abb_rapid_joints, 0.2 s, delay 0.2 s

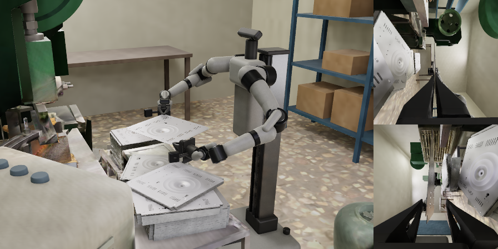R joints 4 73 -10 -110 119 53 -39, 383 -175 44, 34 94 -1, 1 -1 -100, 49. L joints -6 60 -12 -94 116 60 -37, 444 182 48, 38 -92 4, -1 3 100, 2. Camera 942 1624 695, -34 -88 -34, -93 36 0
T_ROB_R: MoveAbsJ [4.3,73.2,-9.6,-109.6,118.5,53.2,-38.9], vmax, fine, tool0;
T_ROB_R: g_MoveTo 49.2;
T_ROB_L: MoveAbsJ [-5.6,60.3,-11.9,-94.1,116.3,59.9,-37.1], vmax, fine, tool0;
T_ROB_L: g_MoveTo 2.1;

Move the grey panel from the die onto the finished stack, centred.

T_ROB_R: MoveAbsJ [3.4,73.1,-10.6,-109.1,119.6,52.7,-37.9], vmax, fine, tool0;
T_ROB_R: g_MoveTo 50.8;
T_ROB_L: MoveAbsJ [-5.5,60.4,-12.0,-94.3,116.2,59.9,-37.2], vmax, fine, tool0;
T_ROB_L: g_MoveTo 0.0;
